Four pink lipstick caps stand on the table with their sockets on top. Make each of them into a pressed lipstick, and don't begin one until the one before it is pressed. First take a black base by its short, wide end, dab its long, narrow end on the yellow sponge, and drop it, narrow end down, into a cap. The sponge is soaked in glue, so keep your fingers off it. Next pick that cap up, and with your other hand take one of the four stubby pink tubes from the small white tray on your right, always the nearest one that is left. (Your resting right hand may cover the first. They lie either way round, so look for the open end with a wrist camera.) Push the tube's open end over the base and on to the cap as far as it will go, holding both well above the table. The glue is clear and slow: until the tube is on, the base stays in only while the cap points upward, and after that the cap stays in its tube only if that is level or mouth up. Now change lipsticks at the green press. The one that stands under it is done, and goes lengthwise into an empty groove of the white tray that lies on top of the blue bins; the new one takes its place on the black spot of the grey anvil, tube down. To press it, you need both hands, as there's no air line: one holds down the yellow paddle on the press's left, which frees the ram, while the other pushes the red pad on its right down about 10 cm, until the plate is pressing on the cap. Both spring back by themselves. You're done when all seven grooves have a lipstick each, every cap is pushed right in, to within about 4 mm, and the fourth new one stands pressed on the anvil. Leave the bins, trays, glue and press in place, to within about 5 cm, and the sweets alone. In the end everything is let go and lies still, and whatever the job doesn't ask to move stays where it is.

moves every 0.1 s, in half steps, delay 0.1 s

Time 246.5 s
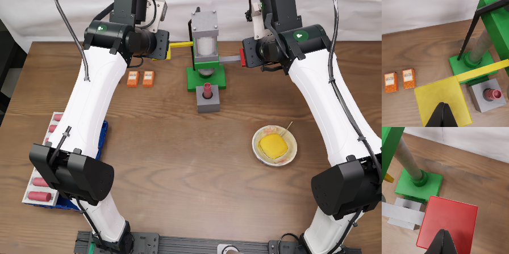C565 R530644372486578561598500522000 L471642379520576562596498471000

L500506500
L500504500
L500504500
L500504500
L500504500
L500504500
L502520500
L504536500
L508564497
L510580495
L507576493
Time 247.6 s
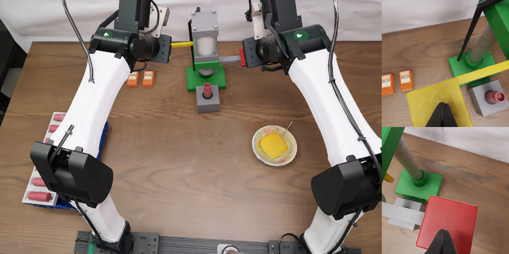C565 R530644372486578561598500522000 L472649380521575563596498471000

L505566492494498502500
R500514500498500500500 L503550492494496502500
R500528502494500498500 L504538494
R500564502486500497500 L502530494
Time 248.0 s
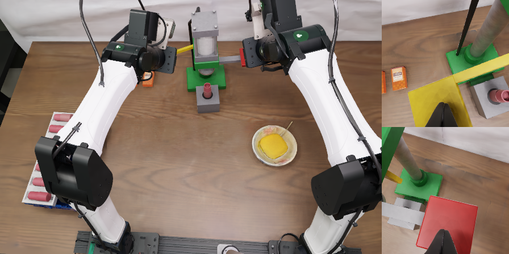C565 R530644372486578561598500522000 L474658380521576562595498470000

R500596502480500496500 L500524494
R500622500473500494500 L498518494
R500630500471500494500 L498514494
R502626496469500494500 L498514494
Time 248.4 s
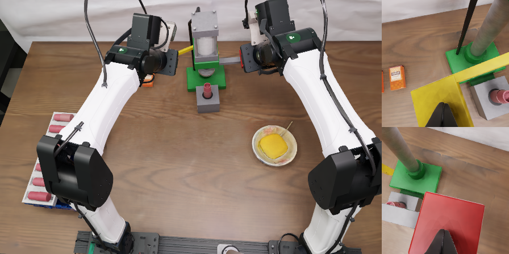C565 R530653373488582556598500522000 L474660380520576562596498470000

R502638494465500493500 L498514494
R501632490463500493500 L498512496
R503620486465500493500 L500512496
R503596488471500494500 L500510498
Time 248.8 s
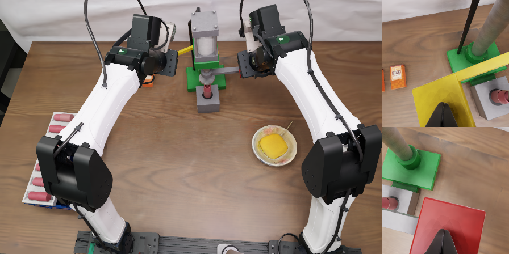C565 R530665375490587548598500522000 L474660380520576562596498472000

R503576488478500496500 L502510498
R503566488482500497500 L502510498
R503566486484500497500 L502510498
R503564486484500497500 L502510498
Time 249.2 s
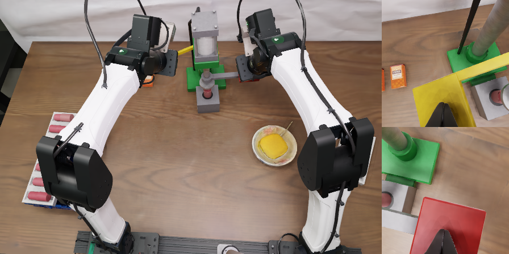C565 R530670375491589544598500522000 L474660379519576562596498472000

R503566484484500497500 L502510498
R503566484484500497500 L502510498
R503566484482500497500 L502510498
R503566484482500497500 L500510498
R503566484484500497500 L500508498
R503558484484500497500 L500508498
R503538484488500497500 L500508498
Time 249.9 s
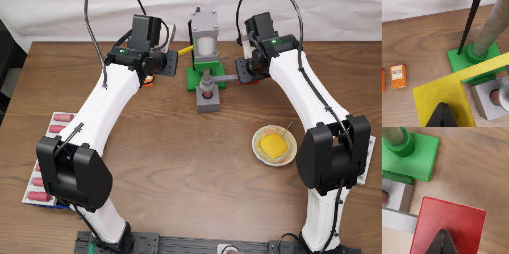C565 R530674374491590542598500522000 L474660379519576563596499472000

R503528488492500499500 L500508498
R503528488492500499500 L500508498
R503528488490500499500 L500508500
R503528486490500499500 L500508500
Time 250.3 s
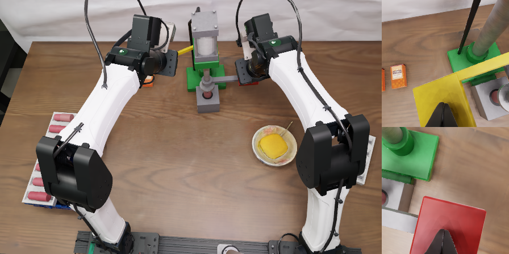C565 R530675374491591541598500522000 L474660379519576563596499472000

R503526488492500499500 L500506500
R503526488492500499500 L500508500
R503528488490500497500 L500506500
R503528486490500497500 L500506500
R503526488492500499500 L500506500
R503526488492500499500 L500506500
R501526488490500499500 L500506500
R503528486490500499500 L500506500
R503526488492500499500 L500506500
R503526488492500499500 L500504500
R503528488490500497500 L500504500
R503528486490500497500 L500504500
R503526488492500499500
R501526488490500499500 L500504500
R501536488490500499500 L500504500
R501546490492500499500 L500504500
R503558488490500499500 L500504500
R503566486490500497500 L500504500
R503564486490500497500 L500504500
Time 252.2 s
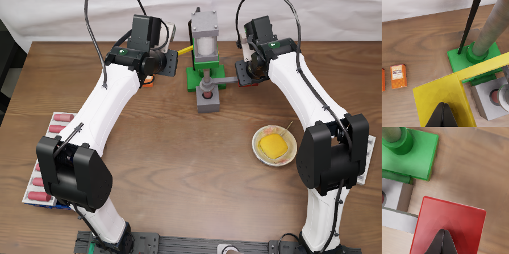C565 R530676374491590542598500522000 L474660379519576563596499472000

R503568486488500497500 L500504500
R503566484486500497500 L500504500
R503564484484500497500 L502504500
R503552482486500497500 L502504500
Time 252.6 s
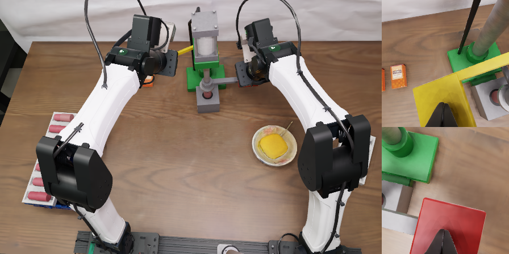C565 R530677375491589544598500522000 L474660379519576563596499472000

R503538484488500497500 L500504500
R503496482496500500500 L500504500
R503456482504500502500 L500504500
R503410484514500505500 L500504500
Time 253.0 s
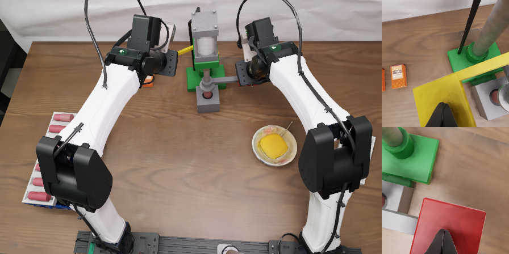C565 R530674375490588546598500522000 L474660379519576563596499472000

R505374484522500504500 L500504500
R503338486533500507500 L500502500
R501310490541500511500 L500500500
R500338480543498511540 L494470500
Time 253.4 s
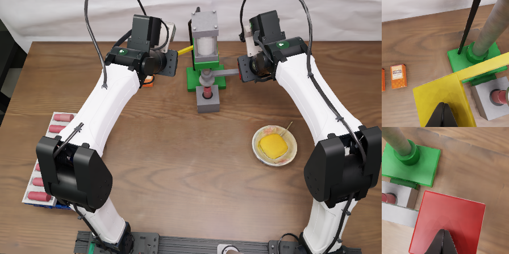C565 R530663373489585551598500522000 L474660379519576563596499472000

R501376468541498511540 L488442501
R504432448535498509540 L486406503506500498500
R503466438533496507521 L487370511516500495500
R502464426539496509511 L491362507529502492540
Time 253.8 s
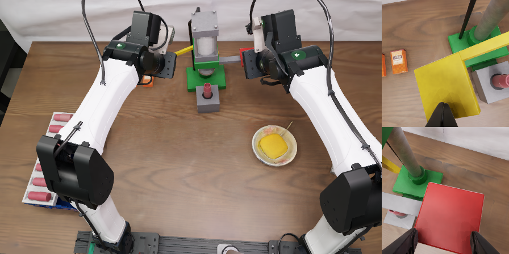C565 R531651369485574566597500522053 L472660375517583554596498472000

R502468420541496511500 L494364498541502489540
R503454417549496512500 L494394474547504486540
R501446414553494514500 L494406452551504486521
R497448414551494514500 L491422439551504486512
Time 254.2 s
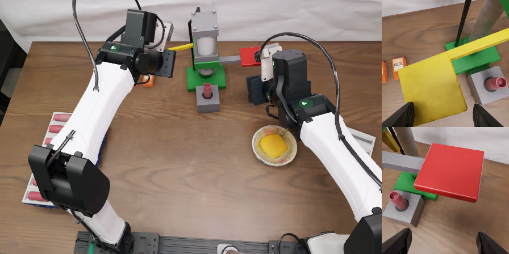C565 R534656357482560578597500523059 L473655373521577561595497470053

R497456418547492512500 L493434434551504486500
R495456438539494509500 L498446428551506484500
R492452456531494508500 L502448426553508484500
R490446479523496506500 L500446426555506484500
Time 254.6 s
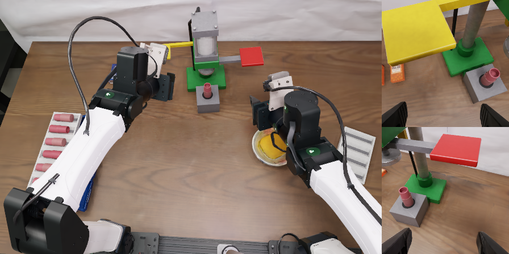C565 R535658345478545587597500524059 L472658362527562574595497467060

R491442487518496505500 L500448428555506484500
R489438493518496505500 L497444442547504486500
R489438493518496505500 L497442458539502489500
R489438493518496505500 L497430482533500489500
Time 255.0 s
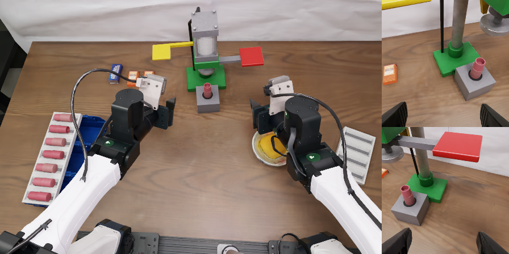C565 R535658344478544587597500525059 L472661350534546582593498463060

R489438493518496505500 L498424496527498492500
R494446495516498505500 L496418504525498492500
R496462498512498503500 L496416506525498492500
R498478502506500502500 L496416506526498494500
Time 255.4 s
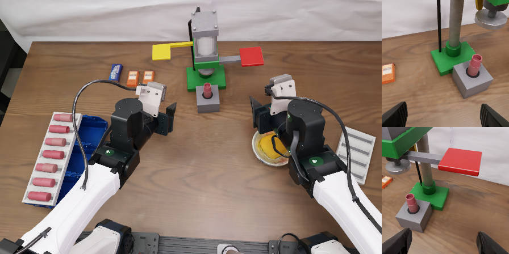C565 R534653343476538589597500526059 L473663348535544583592498462060

R498488502 L496416506525498492500
R498490502 L496428506522498494500
R500490502 L497448508514498497500
R500490502 L497464508508498499500
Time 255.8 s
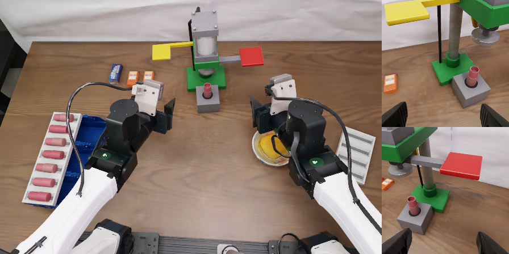C565 R534652343476537590597500526059 L473656348536537586592498462060

R500490502 L499470508508498499500
R500492502 L498482504
R500494502 L498492502
L498494502
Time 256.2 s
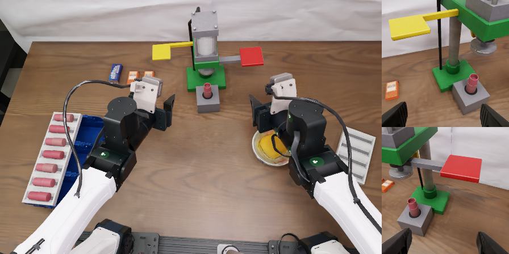C565 R533651343475536590597500526059 L473653349536534587592499462060

L498496502
hold
hold
hold
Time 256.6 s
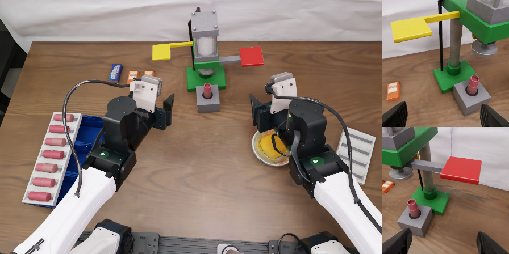C565 R533650343475536590597500526059 L473652349536534587593499462060

hold
hold
hold
hold
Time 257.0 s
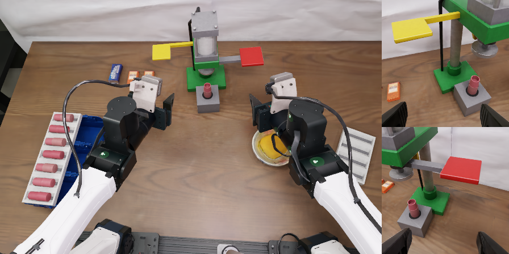C565 R533650343475536590597500526059 L472652349536534587593499462060

hold
hold
hold
hold
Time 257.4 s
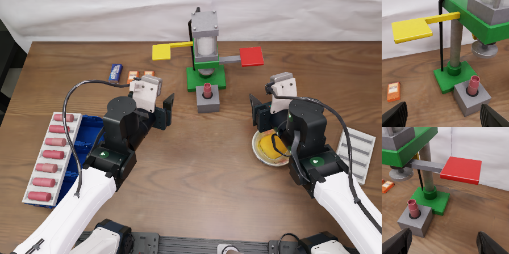C565 R533650343475536590597500526059 L472652349536534587593499462060

hold
hold
hold
hold
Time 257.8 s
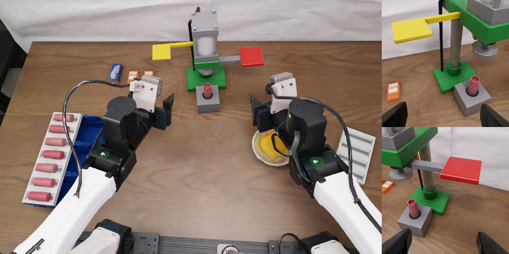C565 R533650343475536590597500526059 L472652349536533587593499462060

done
